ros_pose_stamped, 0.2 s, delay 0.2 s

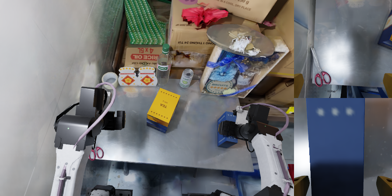R 305 -325 112, 33 -5 -94, -16 -99 0, 77. L 278 222 287, 47 3 -88, 2 -100 -2, 93. Camera 53 52 866, 47 3 -88, 5 -100 -1
right_pose: {position: {x: 0.3048, y: -0.3250, z: 0.1124}, orientation: {x: 0.982, y: -0.081, z: 0.170, w: 0.012}}
right_gripper: {position: 0.0771}
left_pose: {position: {x: 0.2777, y: 0.2216, z: 0.2870}, orientation: {x: -0.970, y: -0.008, z: -0.241, w: 0.012}}
left_gripper: {position: 0.0933}

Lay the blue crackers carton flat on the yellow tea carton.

right_pose: {position: {x: 0.3085, y: -0.3241, z: 0.1050}, orientation: {x: 0.983, y: -0.082, z: 0.163, w: 0.009}}
right_gripper: {position: 0.0533}
left_pose: {position: {x: 0.2776, y: 0.2215, z: 0.2868}, orientation: {x: -0.970, y: -0.007, z: -0.241, w: 0.011}}
left_gripper: {position: 0.0938}
